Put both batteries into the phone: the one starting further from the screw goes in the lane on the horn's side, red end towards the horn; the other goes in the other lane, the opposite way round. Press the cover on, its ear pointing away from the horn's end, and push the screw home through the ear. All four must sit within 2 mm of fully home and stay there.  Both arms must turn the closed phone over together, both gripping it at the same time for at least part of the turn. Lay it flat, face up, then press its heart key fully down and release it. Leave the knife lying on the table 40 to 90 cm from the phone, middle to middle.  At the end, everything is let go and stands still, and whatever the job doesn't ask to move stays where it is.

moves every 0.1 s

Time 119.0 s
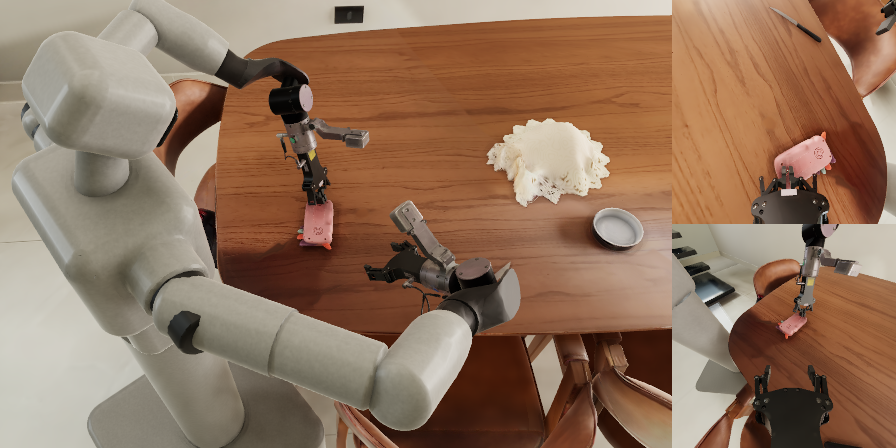C554 R522753415444557560573499569069e519675320 L492782474525590464462476411005e411676501

L499496501506501503500
L497497501512501507500
L498497498515502508500
L498497498516503509500e518494490
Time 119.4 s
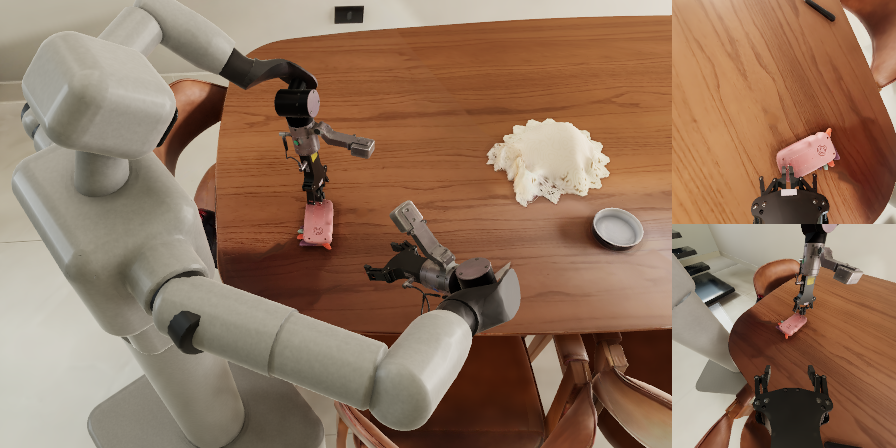C554 R522753415444557560573499569069e519675320 L490781475516597481463488408005e415673499

L499497498516503509500e522495488
L500498497516502508500
L500499497509502505500
L501499497
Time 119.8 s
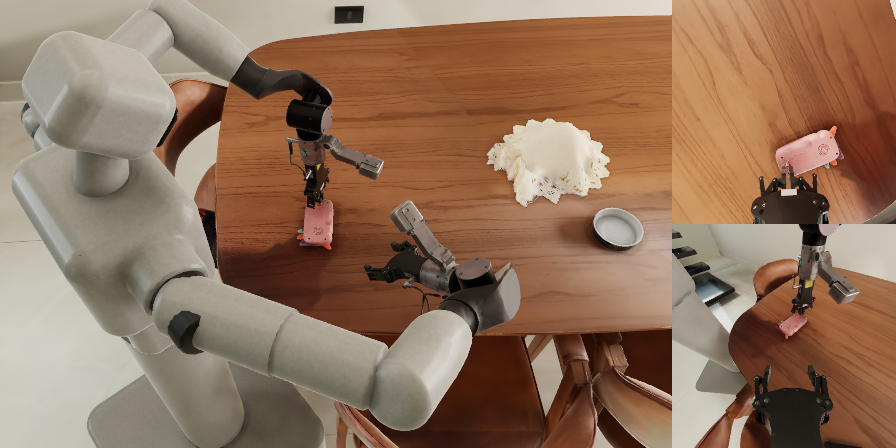C554 R522753415444557560573499569069e519675320 L490780474506600497461499408005e422671494

L501500501
hold
hold
hold
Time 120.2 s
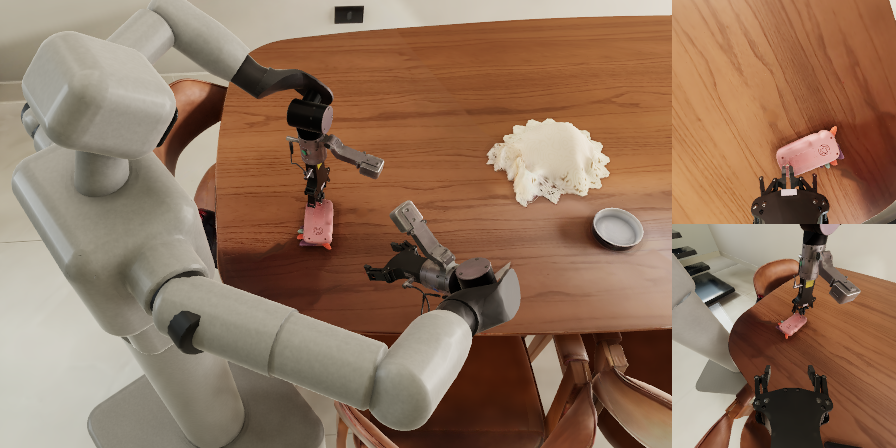C554 R522753415444557560573499569069e519675320 L490780475506600497461500408005e422671494

L499492500500500500540
L500484500500500500540
L501487500500500499540
L501495499500500499536e501492498
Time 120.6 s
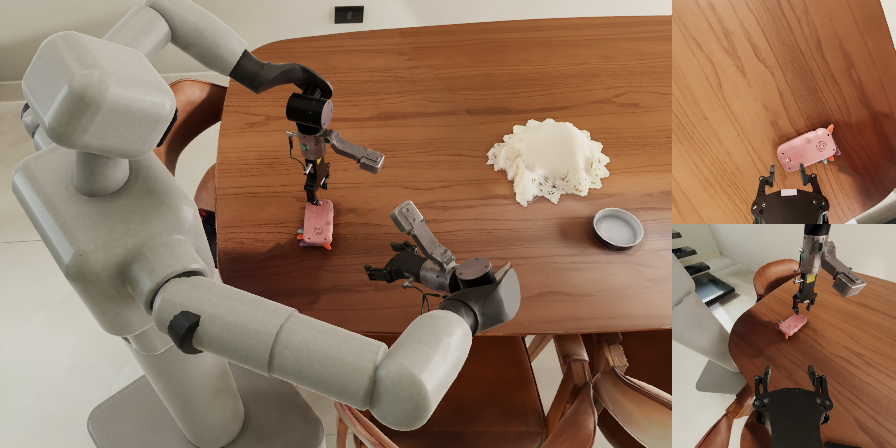C554 R522753415444557560573499569069e519675320 L490776475506600497461500408052e421669495

L500499499500500500524e503494497
L501499501501500500513
hold
hold
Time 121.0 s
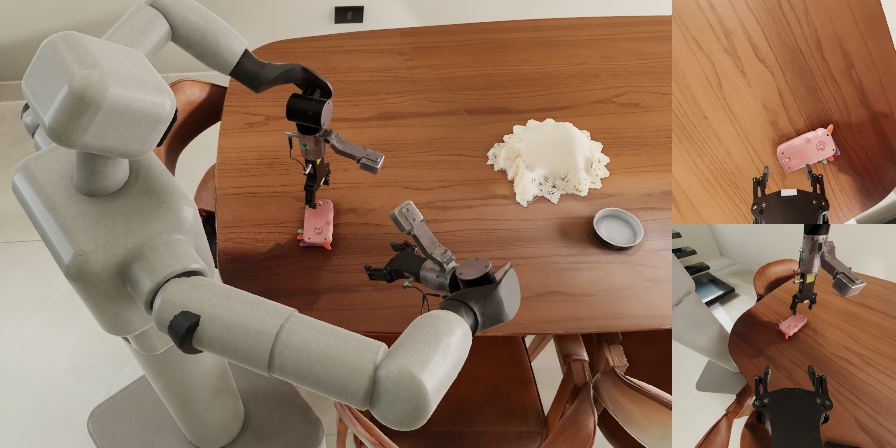C554 R522753415444557560573499569069e519675320 L490776475506600497461500408070e421668494

hold
L501500501e499499500
L502499504500501498500e497499502
L504497507499503496500e493498504
L505495511499504494500e489497506
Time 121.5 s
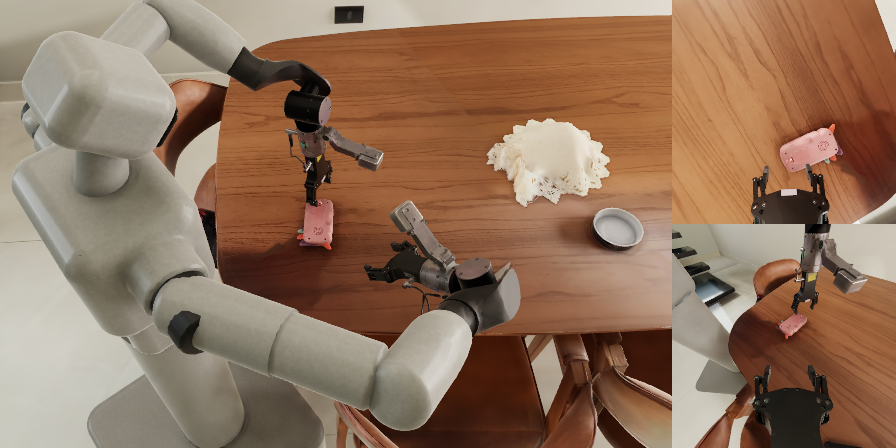C554 R522753415444557560573499569069e519675320 L491775477510599497459501409070e420667495

L507493514500505492500e486497508
L506491516500506491500e482496509
L505489517499508491500e479496510
L503487518499510490500e476496510
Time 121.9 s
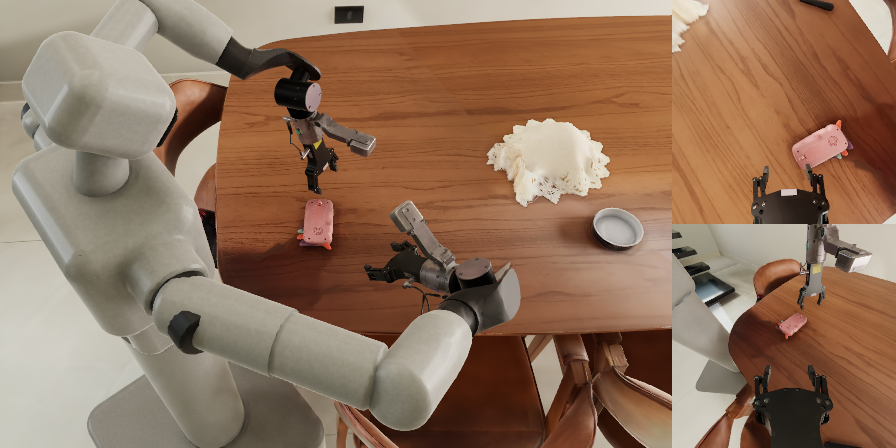C554 R522753415444557560573499569069e519675320 L494772483523597495449507414070e412666499

L499487517499512490500e474496511
L493486516500515491500e472496510
L488486515501517493500e470497509
L483487513501518494500e469498508
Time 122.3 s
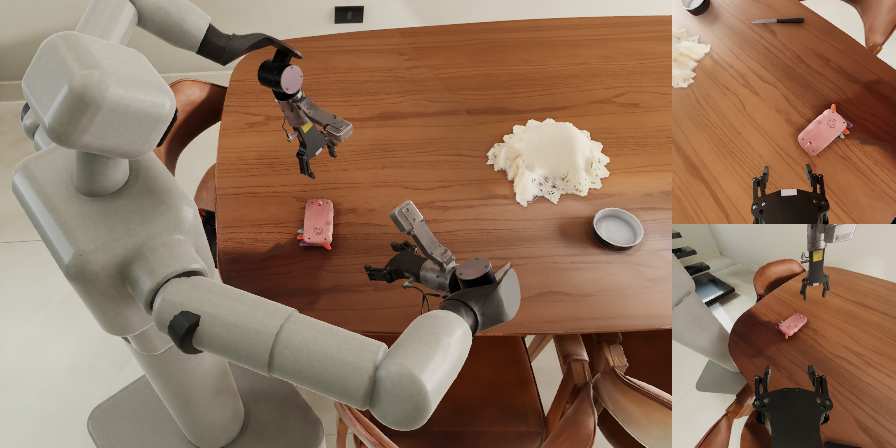C554 R522753415444557560573499569069e519675320 L491766490532594489432515429070e401665503

L477489512502519495500e467498507
L470492512503520497500e466499506
L464494512503520500500e466500505
L460496513504521502500e467501503
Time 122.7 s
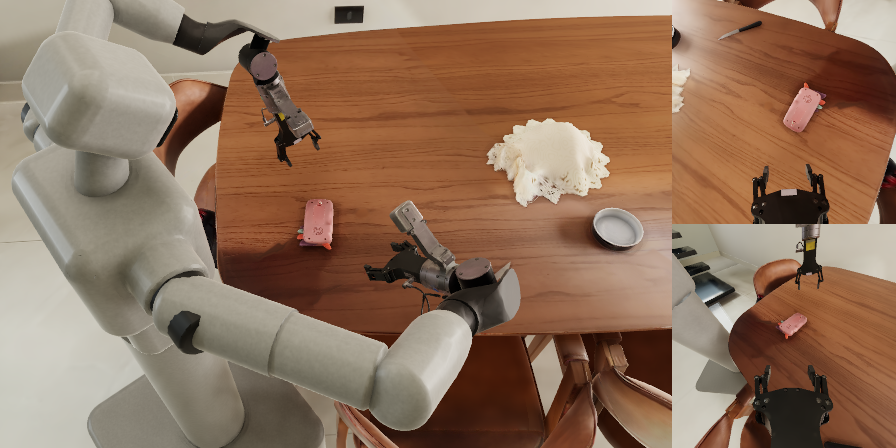C554 R522753415444557560573499569069e519675320 L478763495530594484414520454070e388665505

L456498514506521503500e467502502
L453500515507520505500e467502500
L452501516507519506500e469503499
L453502517507518507500e471503498
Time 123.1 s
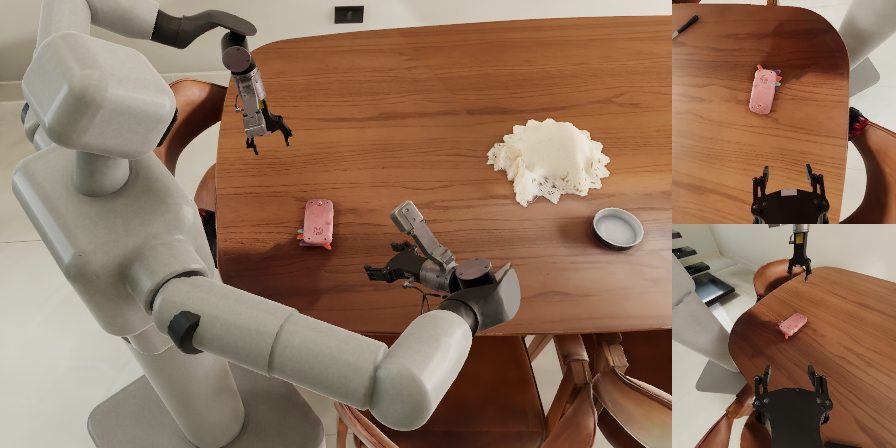C554 R522753415444557560573499569069e519675320 L459764502518597487403516484070e375666505

L454503518507516508500e474504497
L457502518507514508500e476504497
L462501518507512507500e478504496
L467500516506510506500e482503496
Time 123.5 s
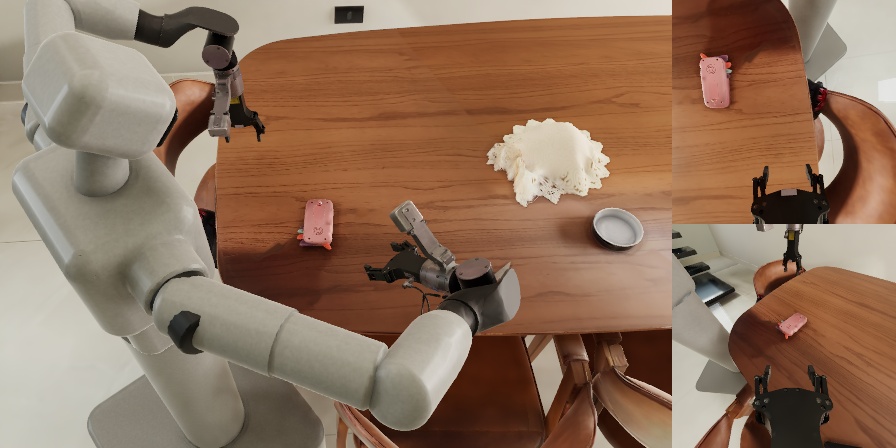C554 R522753415444557560573499569069e519675320 L442765510505600496400505505070e366667504

L473500513505508505500e486503497
L481500509504506504500e490503498
L489500505502503503500e495502499
L496500501e498501500
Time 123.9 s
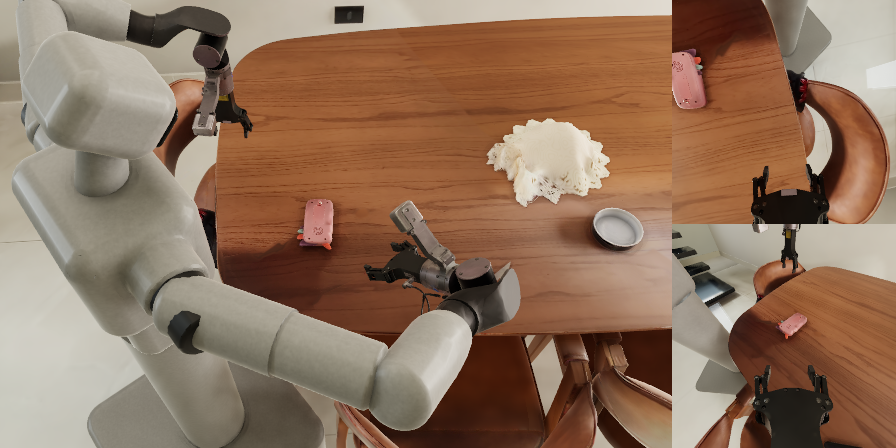C554 R522753415444557560573499569069e519675320 L435765514500600500401500511070e362668503

hold
hold
hold
hold
R494506512500500500460
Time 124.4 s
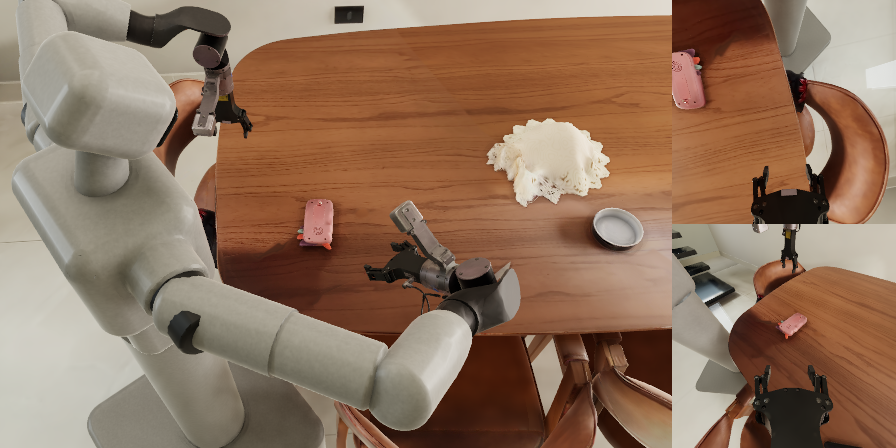C554 R522753416444557560573499568064e520675320 L435765514500600500401500512070e362668503

R487512525499499500460
R488509519499499500460
R489508519500499500477
R487512525499499500488
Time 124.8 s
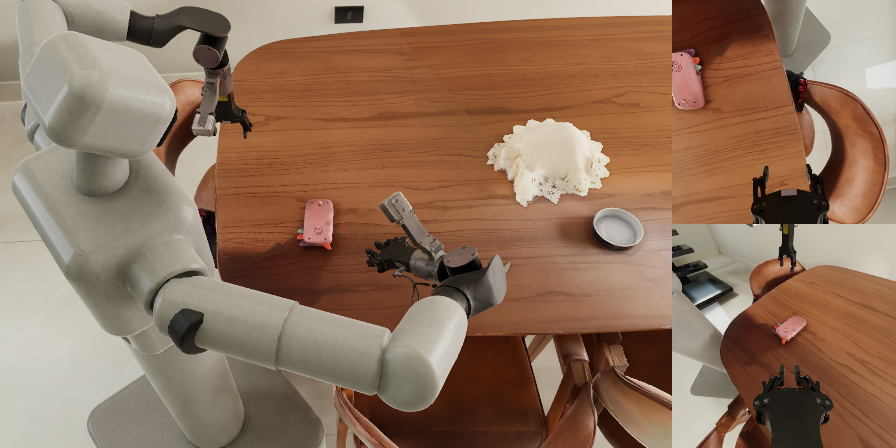C554 R518757424444558559572499569018e522676327 L435765514500600500401500512070e362668503

R483513529
R484513529
R484514529500499499500e503513522
R484513528e502514521
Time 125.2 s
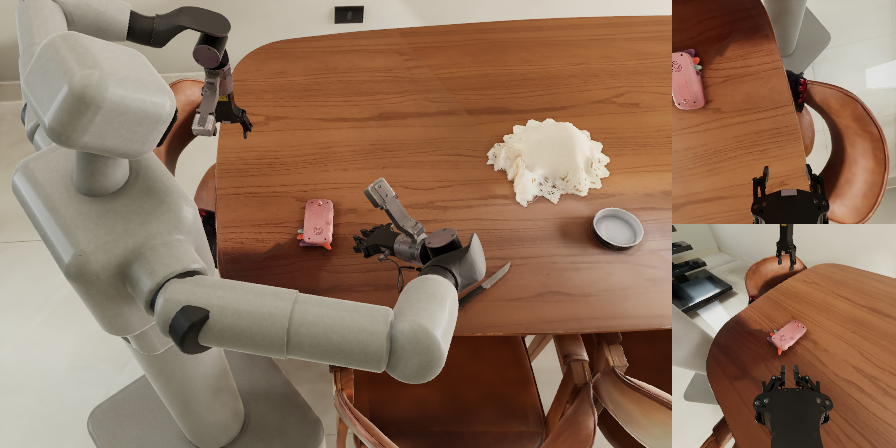C554 R512762436444559558572499570016e524680336 L435765514500600500401500512070e362668503

R483513529499499500500
R483514530
R484513529
R484513528500499500500
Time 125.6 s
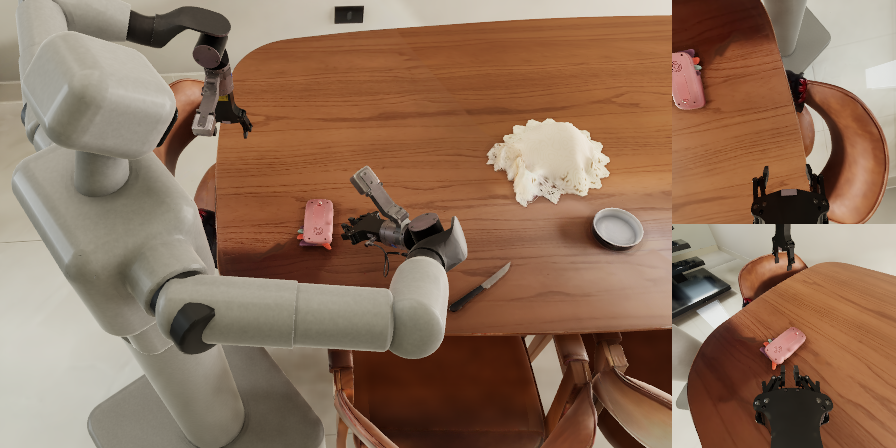C554 R506768448443559557571500570016e524684347 L435765514500600500401500512070e362668503

R484514530499499499500
R484513529
R484513529500499500500e494517525
R485513527e493518523
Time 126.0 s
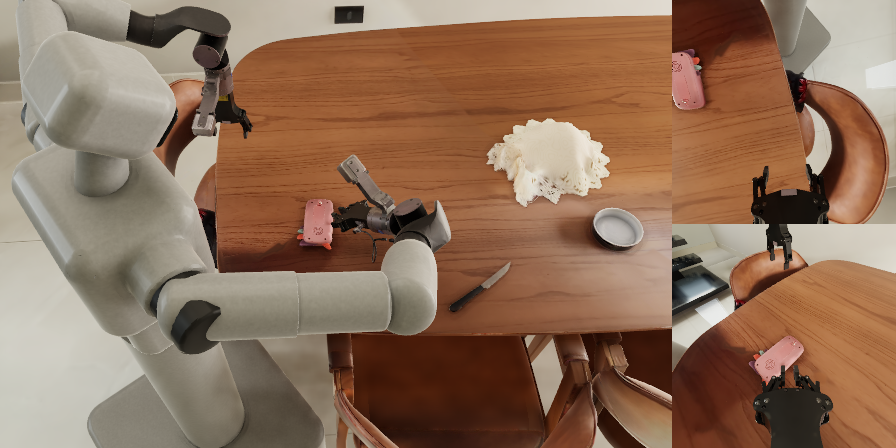C554 R500773459443560556570499571016e522689357 L435765514500600500401500512070e362668503

R486511524499499500500
R490509519
R492506515
R493505512
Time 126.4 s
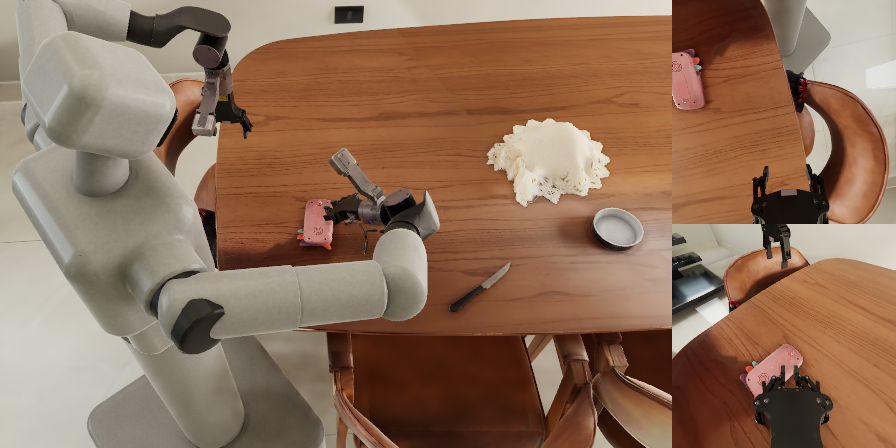C554 R496776466443561555569500572016e520692364 L435765514500600500401500512070e362668503

R495504510
R496504509
R496503508
R496503507
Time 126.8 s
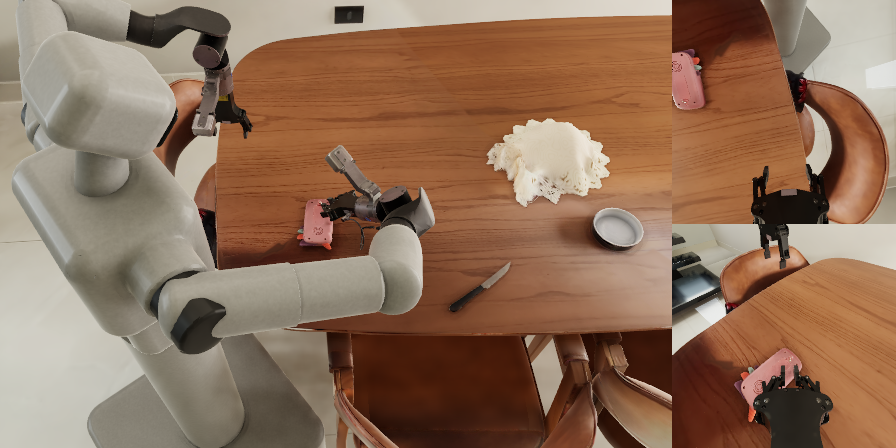C554 R494778469443561555569500572016e519694367 L435765514500600500401500512070e362668503

R497503507500499500500
R497503507
R497501505
R498500502
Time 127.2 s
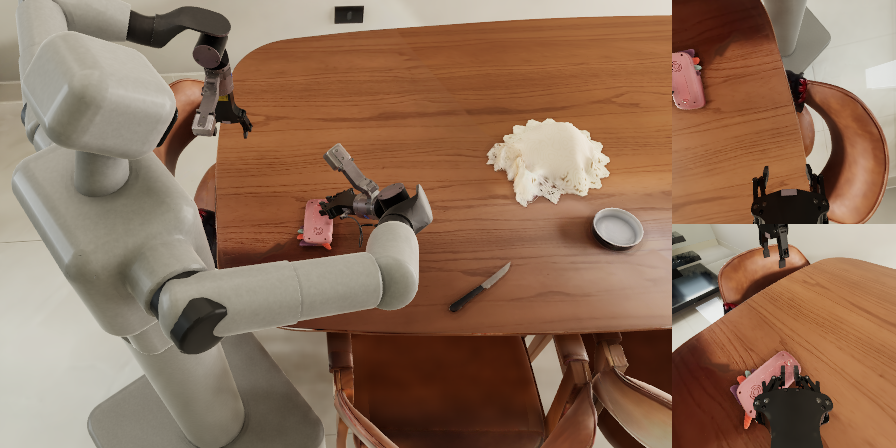C554 R494779471443561554569500573016e518695369 L435765514500600500401500512070e362668503

hold
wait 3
R498502502502502502493
R496504503505504504493
R497504501503504503495
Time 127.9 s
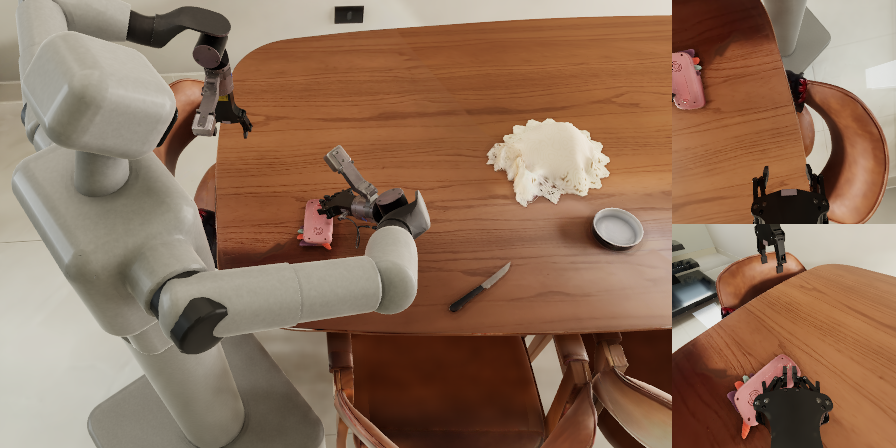C554 R492779472443557559571499570009e518697369 L435765514500600500401500512070e362668503

R497504501502503503500
R497503504504503504500
R498505501502502503500
R498505501
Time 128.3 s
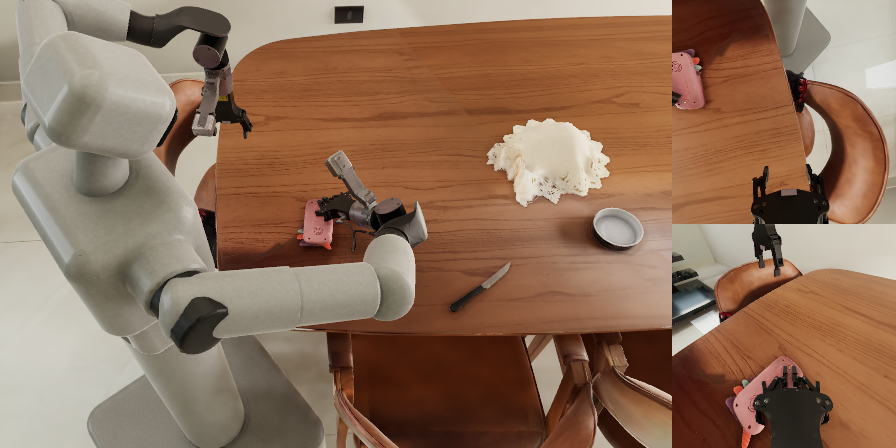C554 R491780473442553562573500568008e517700368 L435765514500600500401500512070e362668503

R497503504
R497503503
R498502503
R499502503
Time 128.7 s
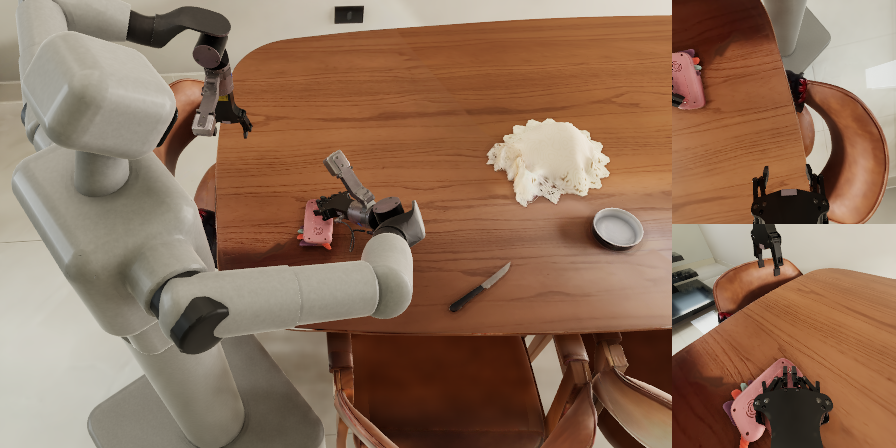C554 R490781474442553562573500568008e516701369 L435765514500600500401500512070e362668503

R498502502
R499501501
hold
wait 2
R501501501
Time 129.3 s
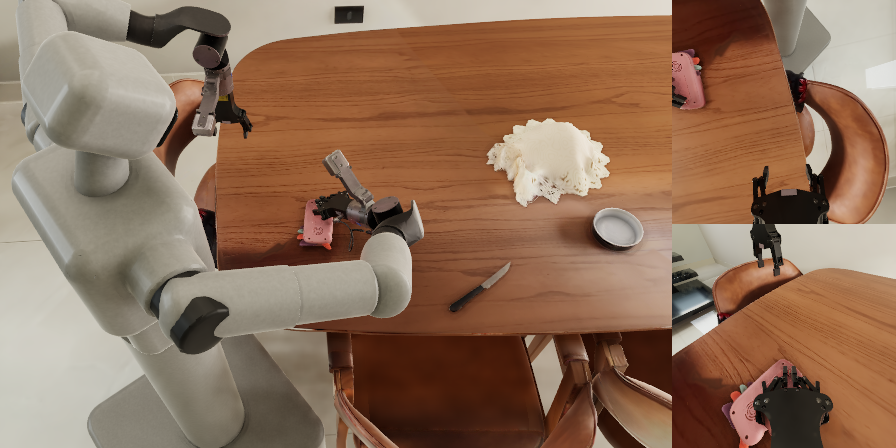C554 R490782475442553562573500568008e516701369 L435765514500600500401500512070e362668503

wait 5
R500499500
R501499499
hold
hold
hold
hold
R500499500500500500495
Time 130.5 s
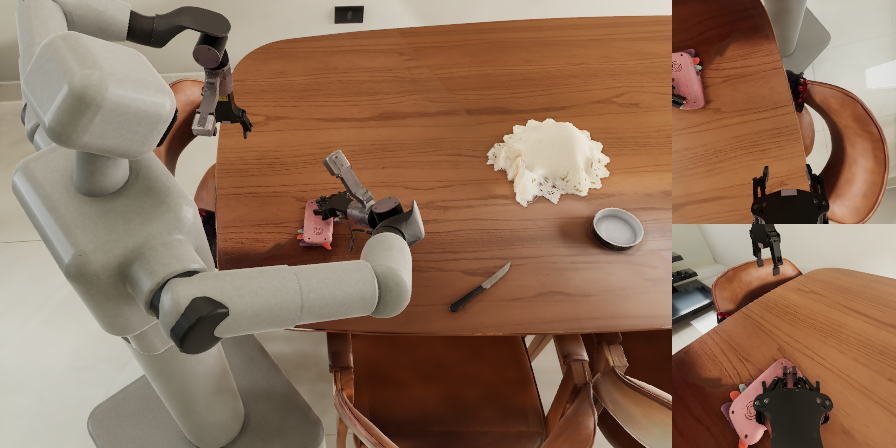C554 R490782474442553562573500568006e516701369 L435765514500600500401500512070e362668503

R500499500500500500495
R500500500500500500495
hold
hold
hold
R500500500500500500505
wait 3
R500500500500500500514
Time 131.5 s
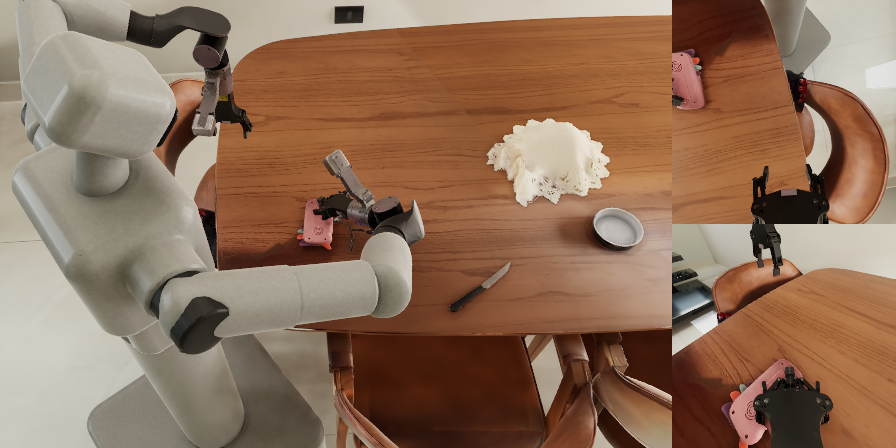C554 R490781474442553562573500568001e516701369 L435765514500600500401500512070e362668503

R500500500500500500509
R500500500500500500506
hold
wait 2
R500501501
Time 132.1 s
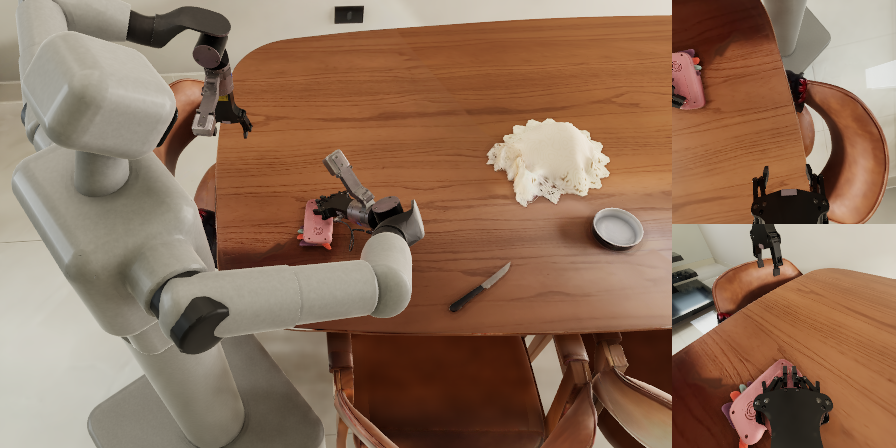C554 R490782475442553562573500568009e516701369 L435765514500600500401500512070e362668503

R499501501
R498501501
hold
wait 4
R500500500500500500495
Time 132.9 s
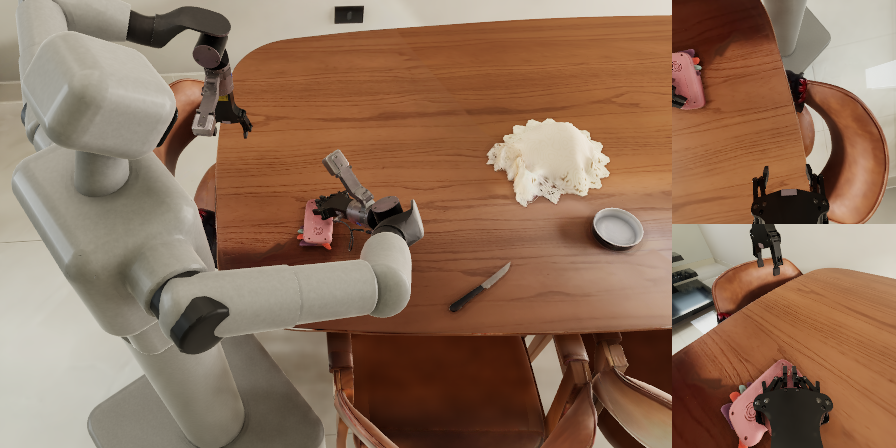C554 R490782475442553562573500568007e516701370 L435765514500600500401500512070e362668503

R500500500500500500495
R500500500500500500495
hold
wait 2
R500500500497500497498
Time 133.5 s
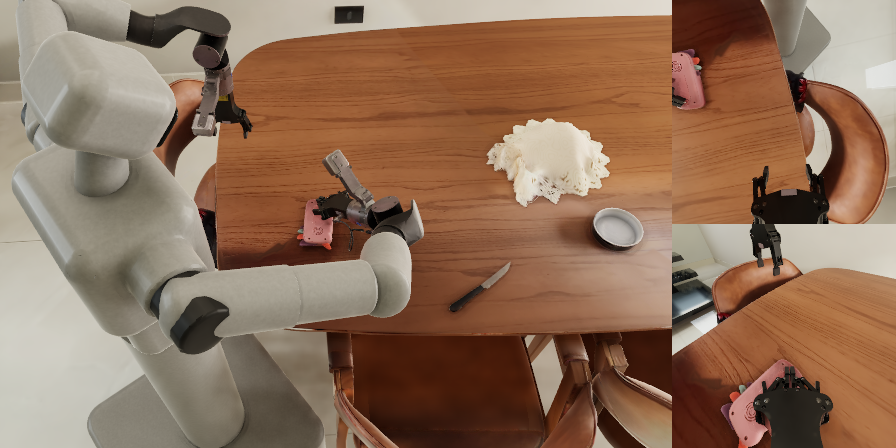C554 R490782475442554562573500568002e516701370 L435765514500600500401500512070e362668503

R500500501494500494498
R500499500493499492498
R499499500492499492498
R499500500491499492498
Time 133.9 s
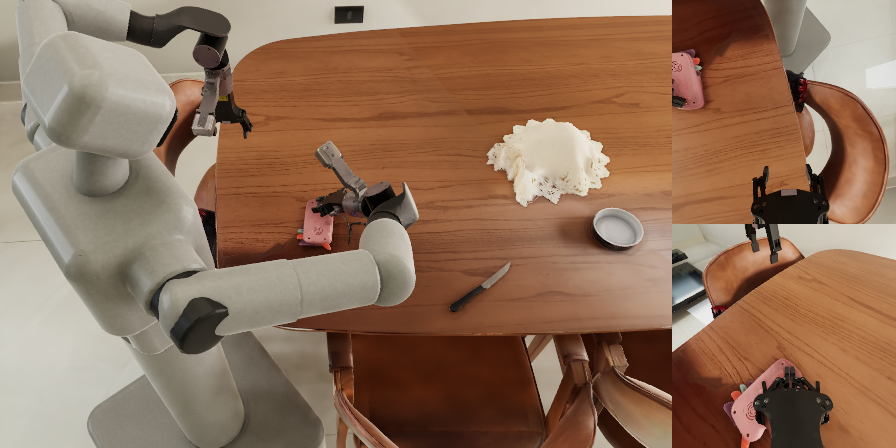C554 R490782475448565555574501568002e517695372 L435765514500600500401500512070e362668503

R499500500491499492498
R499499500491499491498
R499499500491499491498
R499500500490499491498
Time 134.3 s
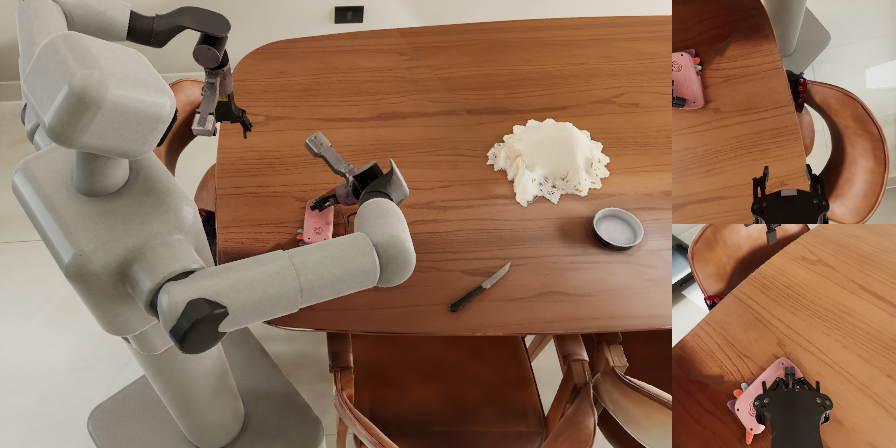C554 R490782475457578545574502568002e516689377 L435765514500600500401500512070e362668503

R499500501490499491498
R499500501490499491498
R499500501490499491498
R499500501490499491498e491494516
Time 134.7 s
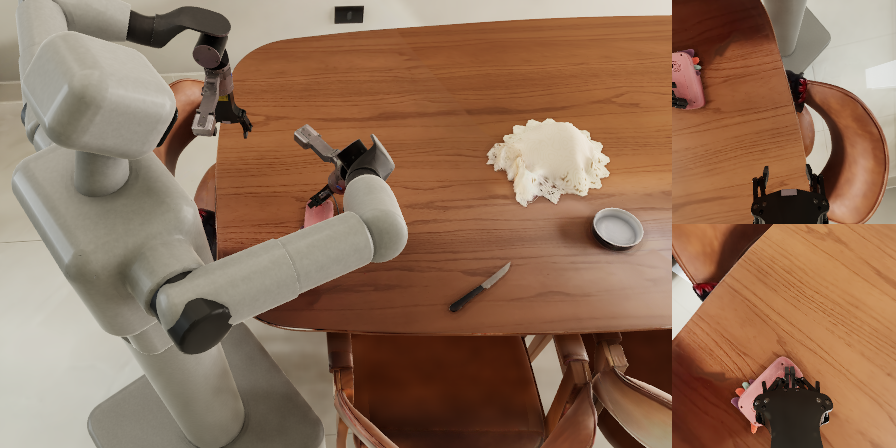C554 R489783475467589533573502568002e513685384 L435765514500600500401500512070e362668503

R499500501491499491498e490496516
R499500501491500492498
R499500500491499491498
R500500500491499491498
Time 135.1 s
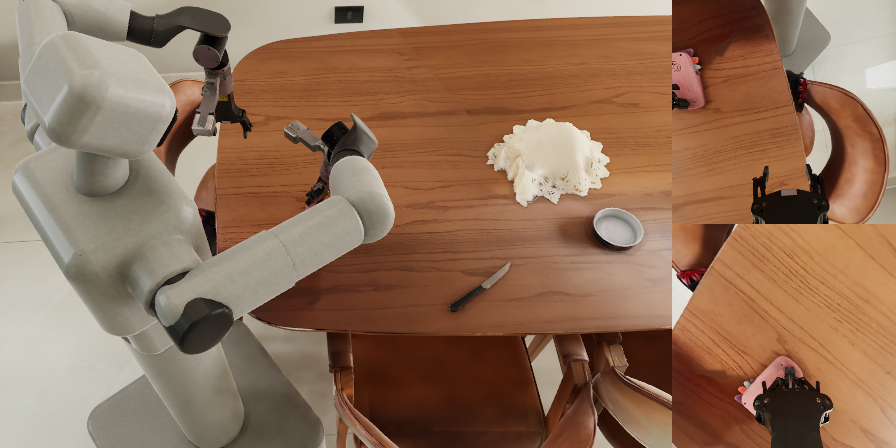C554 R489783475478595520574502568002e508683391 L435765514500600500401500512070e362668503

R500500500491499492498
R501500501492499493498e486503515
R501501501493499493498e486505513
R498501501496501497498
